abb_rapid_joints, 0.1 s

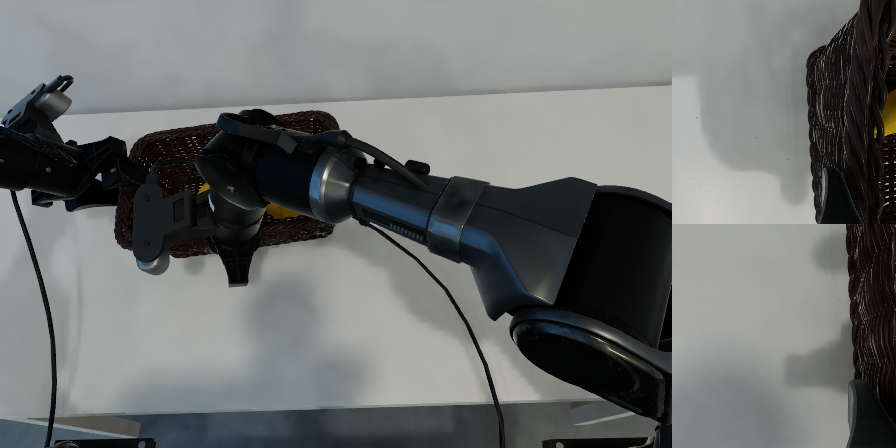R joints 58 121 -103 0 53 -40, 267 138 116, 20 31 -93, 96 12 25, 14. L joints 11 89 -58 -36 56 18, 333 272 142, 32 -40 -86, 14 -88 46, 43. Camera 12 -14 569, 52 3 -86, 0 -100 -4
T_ROB_R: MoveAbsJ [58.3,120.9,-102.8,-0.3,53.0,-40.4], vmax, fine, tool0;
T_ROB_R: g_MoveTo 14.0;
T_ROB_L: MoveAbsJ [11.3,88.9,-58.0,-35.8,55.9,17.6], vmax, fine, tool0;
T_ROB_L: g_MoveTo 43.0;

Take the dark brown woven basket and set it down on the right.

T_ROB_R: MoveAbsJ [58.7,119.6,-103.1,-0.7,52.8,-42.6], vmax, fine, tool0;
T_ROB_R: g_MoveTo 0.0;
T_ROB_L: MoveAbsJ [11.6,89.4,-58.0,-34.8,54.2,17.2], vmax, fine, tool0;
T_ROB_L: g_MoveTo 55.3;
